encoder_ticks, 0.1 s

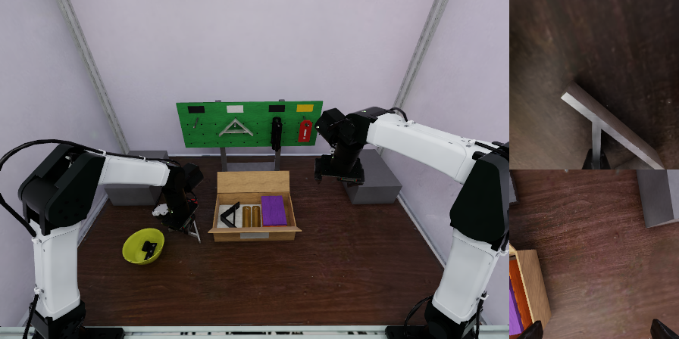R joints 30 105 98 -69 11 38, 362 -237 186, 30 -6 -95, -17 -98 1, 84. L joints -29 116 76 -50 2 -97, 314 224 16, -2 -3 -100, 93 -37 0, 4. Camera -162 2 664, 77 0 -63, 0 -100 0
2384,3238,3167,1257,2177,2479,84,1724,3364,2910,1480,2070,945,4

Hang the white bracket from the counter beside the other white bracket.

2384,3238,3167,1257,2177,2479,83,1724,3307,3018,1318,2069,942,0
